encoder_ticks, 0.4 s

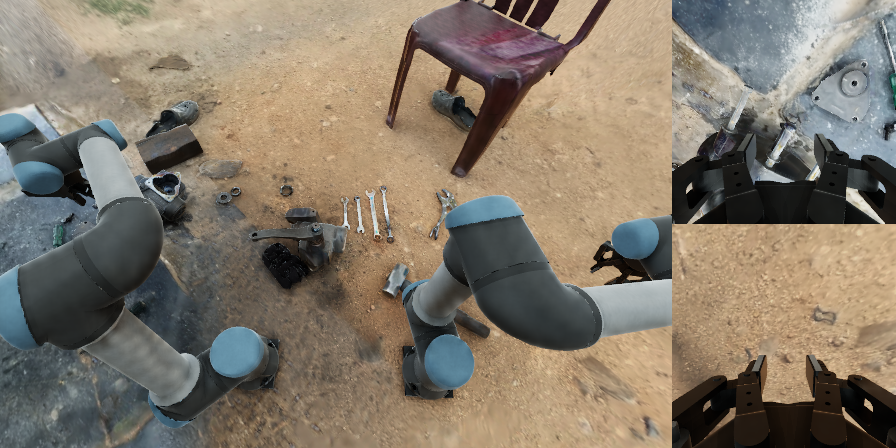R joints -258 -91 105 -103 -90 -23, 231 -691 262, -1 0 -100, -82 -57 0, 36. L joints -140 -71 83 -102 -90 -143, 391 763 249, -1 0 -100, -4 100 0, 52. Camera -122 32 1072, 50 0 -87, 4 -100 2
-882,1013,3240,871,1023,1791,36,454,1245,2987,891,1026,426,52

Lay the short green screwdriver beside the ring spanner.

-882,1013,3240,871,1023,1791,36,564,1411,2816,894,1022,326,52
